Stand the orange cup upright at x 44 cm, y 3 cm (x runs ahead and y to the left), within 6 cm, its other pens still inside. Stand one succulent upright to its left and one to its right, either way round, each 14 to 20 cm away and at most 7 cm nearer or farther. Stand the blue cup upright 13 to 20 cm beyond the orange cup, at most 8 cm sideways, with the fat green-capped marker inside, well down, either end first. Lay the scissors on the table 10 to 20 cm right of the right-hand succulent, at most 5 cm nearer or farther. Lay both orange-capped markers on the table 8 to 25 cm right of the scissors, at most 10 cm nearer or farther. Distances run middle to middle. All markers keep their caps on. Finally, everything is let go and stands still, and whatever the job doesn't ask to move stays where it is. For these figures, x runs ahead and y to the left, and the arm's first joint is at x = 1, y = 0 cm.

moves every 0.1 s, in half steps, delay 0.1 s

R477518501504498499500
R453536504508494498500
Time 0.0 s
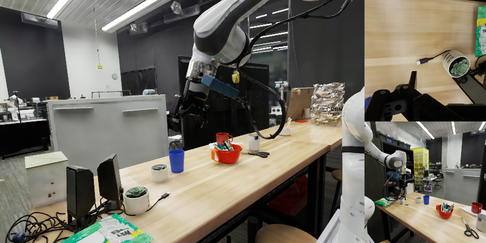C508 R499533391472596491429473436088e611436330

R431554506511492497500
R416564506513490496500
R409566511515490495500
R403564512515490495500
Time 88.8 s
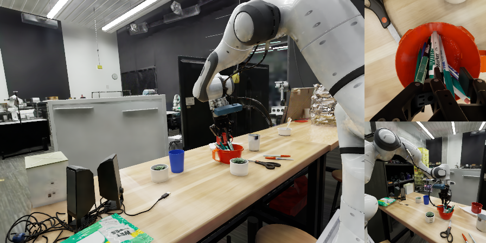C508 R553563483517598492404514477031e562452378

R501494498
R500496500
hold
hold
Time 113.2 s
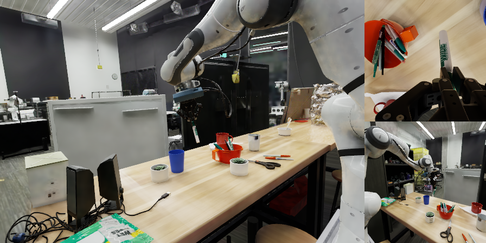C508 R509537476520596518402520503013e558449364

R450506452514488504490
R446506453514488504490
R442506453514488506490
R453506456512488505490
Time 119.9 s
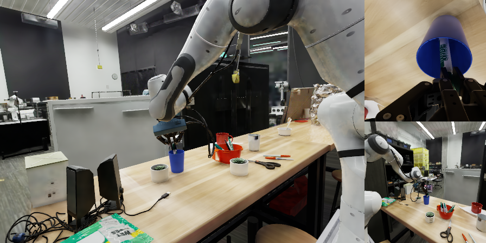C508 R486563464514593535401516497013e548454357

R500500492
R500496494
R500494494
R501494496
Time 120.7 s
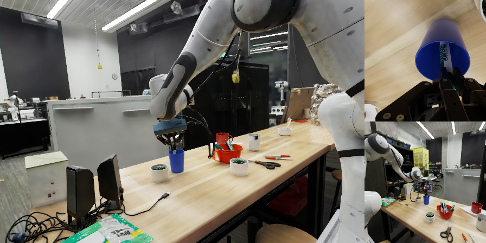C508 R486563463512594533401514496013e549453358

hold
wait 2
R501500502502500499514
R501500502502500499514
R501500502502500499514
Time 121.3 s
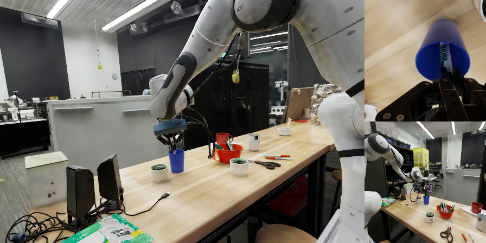C508 R486563463512594533401514496016e549453358

R501500502502500499507
hold
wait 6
R515468502500500500500
R530436502498500501500
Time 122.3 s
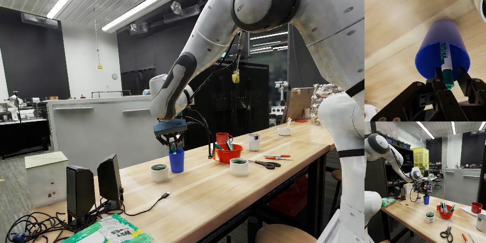C508 R486563463512593534401514496027e550453358

R556440506493500504500
R580456507487498506500
R600478507483496505500
R580490503485496505500
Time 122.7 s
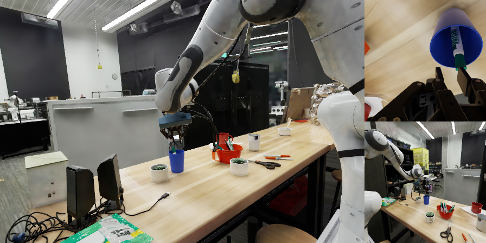C508 R495556467510594533401512496027e555449358

R579496506485496507500
R576498509486494508500
R582500515484494511500
R564498510488494510500
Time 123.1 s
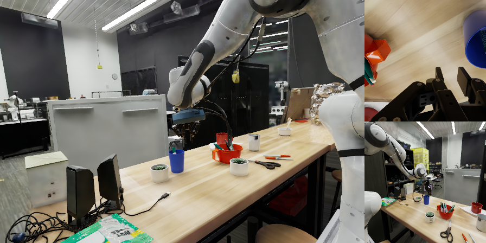C508 R507556469509596528401511493027e563445361

R564498512487496512500
R566498511487494512500
R574498517485494513500
R558496514487496512500
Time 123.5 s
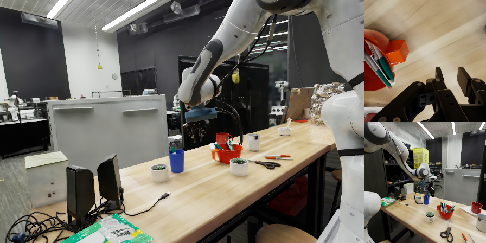C508 R517557471507597523401509491027e568443363

R561496517488496514500
R565496516488496514500
R575498519488496514500
R558496514489496512500
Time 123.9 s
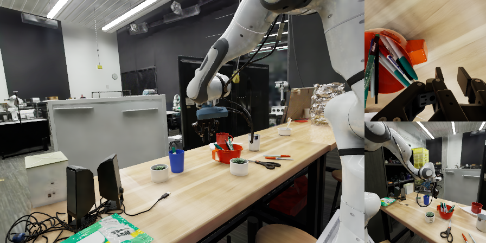C508 R530558475503598518401505489027e572442365

R561496515489496512500
R563496515487496512500
R574498517485494513500
R558496512486496510500
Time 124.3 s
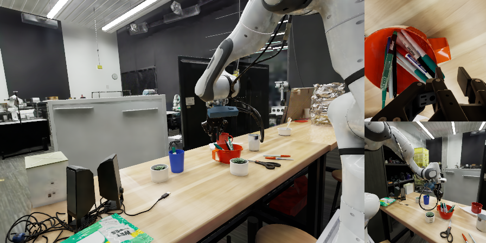C508 R539558478500599515401501488027e575442367

R561494515486496510500
R561494515485496513500
R571494520483494513500
R554492521486496510500
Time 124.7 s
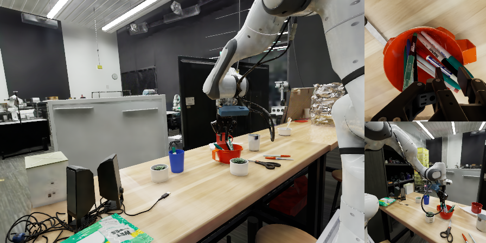C508 R552559480495599509401497486027e577442369

R558490526488496510500
R557494529488496510500
R557498531486496510500
R554500534488496508500
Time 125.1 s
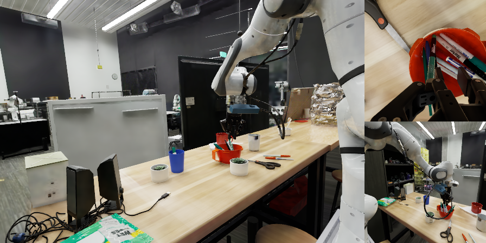C508 R562559482492600505401493485027e579442371

R541510532489496505500
R525518528491496505500
R512524526493496504500
R505524524493496504500
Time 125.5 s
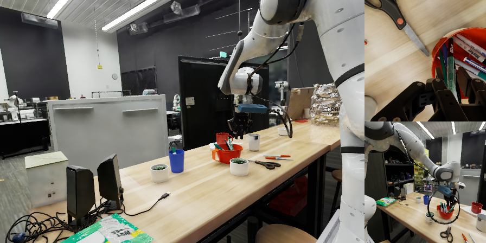C508 R571560484490599501402490484027e579444375

R502522522493498504500
R502516520493498506500e489520533
R502514520495498506500e493518531
R502512520495498506500
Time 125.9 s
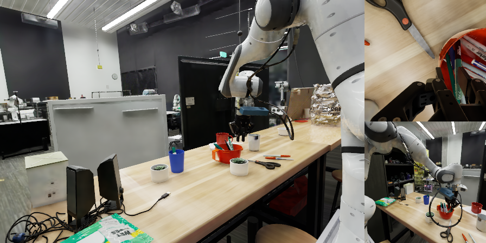C508 R573564485490600500402490483027e577446377

R502512520496498507500
R498508520496498507500
R495504518495500506500
R491502517495500506500
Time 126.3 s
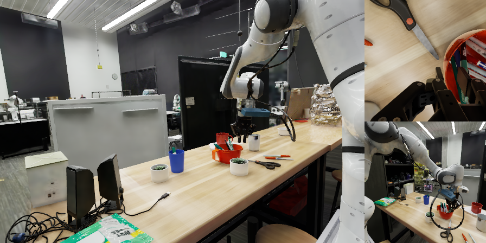C508 R575565485490599499402490483027e577446379

R488500516495500506500
R488498516495500506500
R488498514497500505500
R492500515
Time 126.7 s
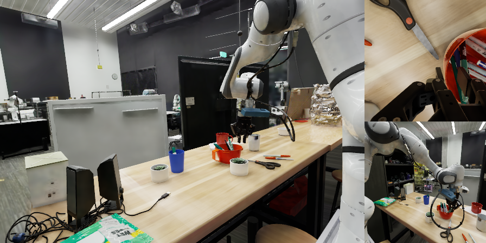C508 R574565486489599498402489483027e577447379

R495502510
R497502505
hold
hold
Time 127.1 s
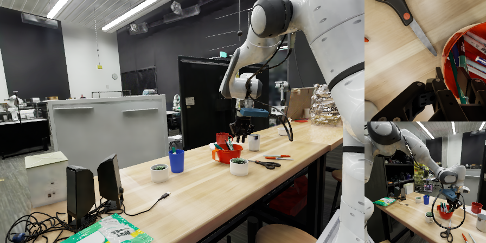C508 R573566488488599497402488483027e576448381

hold
hold
hold
hold
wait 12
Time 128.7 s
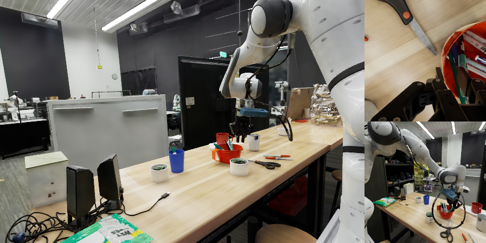C508 R573565488488599498402488483027e576448381

R501502496
R501502496
hold
hold
hold
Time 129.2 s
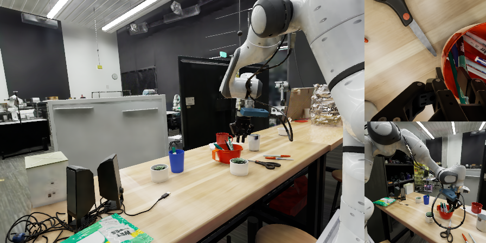C508 R573565487487599497402487483027e576448381

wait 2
R499528502500498500500
R499556502500496500500
R497562505
R500562513
R503550516
R504536520
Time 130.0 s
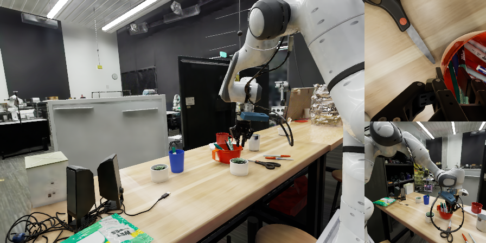C508 R572572485487599496403487481027e575449382

R506526519
R506520519
R504518520502500501473
R504516520502500501473
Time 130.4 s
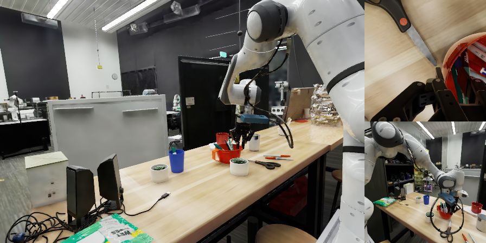C508 R572573485487599496403487481024e574450383

R503516518502500499476
R503516518502500499485
R503516516502500499493
R505518515502500499494
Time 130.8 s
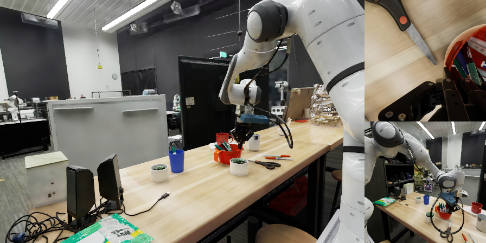C508 R572573486487599496403486481006e574450383

R506516513501500498494
R507516510501500496494
R507514508
R506514507
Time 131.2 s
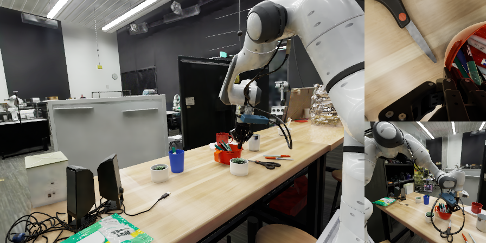C508 R572573487486599497403485481006e574450384

R506514507
R506514507
R485486500
R464456492
R438446481
R417438468
R408434459
R435440463
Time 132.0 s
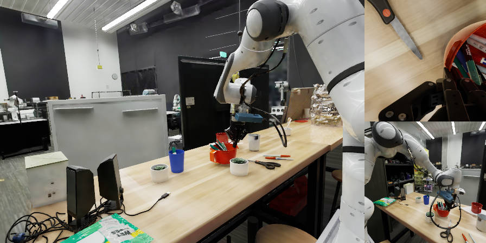C508 R561570486488599497403487479005e573449381

R444444454
R449448442
R441448430498506501494
R454454437
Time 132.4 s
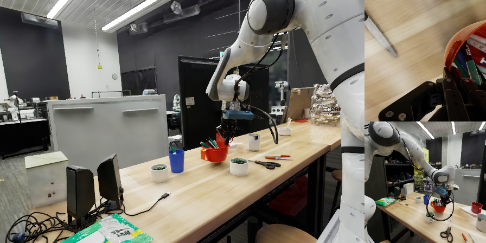C508 R551566482488599497403488479005e573447377

R453458428
R457464421
R454468409
R464470423
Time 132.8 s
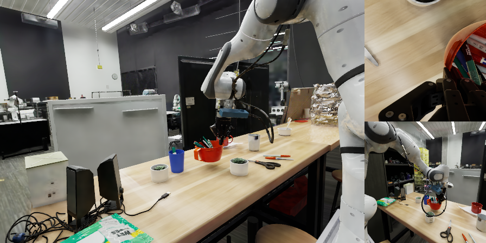C508 R543564474489599497403489479005e575444372

R468474416
R472480408
R471484396
R475482411
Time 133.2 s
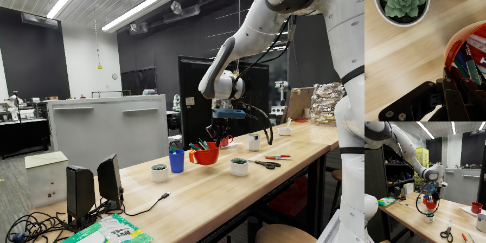C508 R539563466489599497403489480005e579441368

R480486406
R487490400499504504495
R492496390
R493492406500502506495
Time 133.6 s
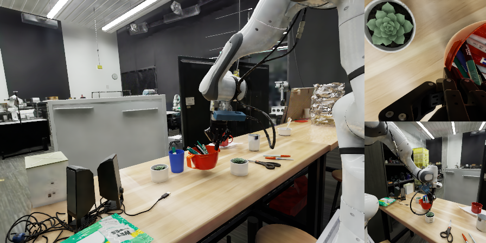C508 R536565455490599497403490480005e585439364

R494496404500502506495
R499500406500502506495
R501504408500504506495
R501504412500504506495
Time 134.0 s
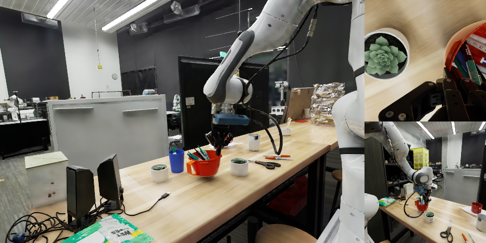C508 R535567444490599497403489480005e591437360

R498496432
R497500449
R497502463
R500508471
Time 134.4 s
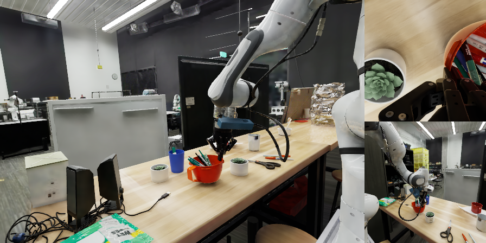C508 R536570436489599497403488480005e595436358

R498508473
R496508474
R493510477
R494514473
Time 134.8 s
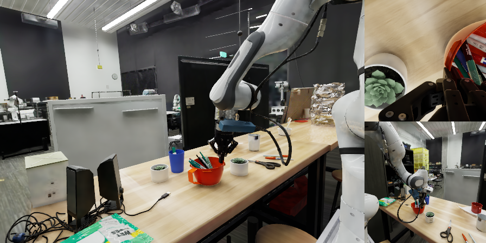C508 R536572435488599498403488480005e595436358

R493518471
R493518471
R494516473
R494514473
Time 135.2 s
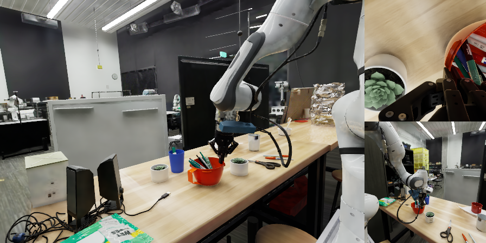C508 R536573435487599499403487481005e595436358

R494514473
R494514473
R494514473
R494514473
R494514473
R494514473
R497512482
R500508492
R500508492498498499524
R500508492498498499524
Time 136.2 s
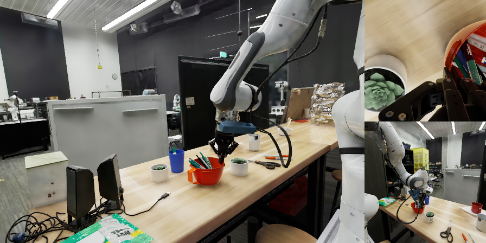C508 R536573435487599499403487481006e595436358

R500508492498498499523
R498504492498500499514
R496502493498500501506
R494500493
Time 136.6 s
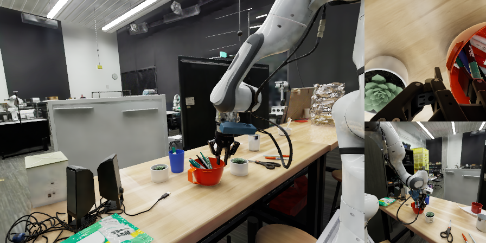C508 R537574435488599498403488481030e594436359

R494500495
R496498495
hold
hold
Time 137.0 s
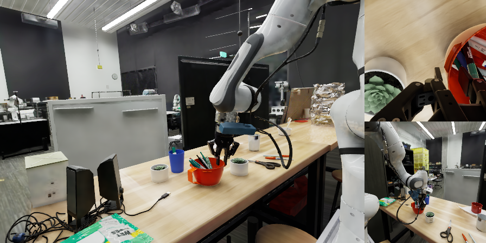C508 R536574434488599498403488481030e594436359

hold
hold
R504458499
R508416500
R487396500500486500500
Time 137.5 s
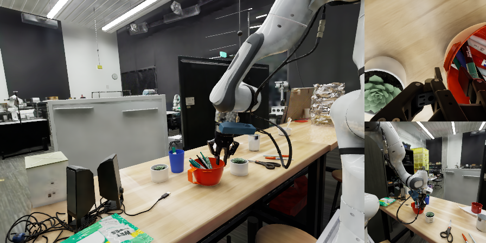C508 R536573435488599498403487481030e596436358

R467390502501472498500
R444418502503458497510
R430452502504448493510
R420482505505446490515
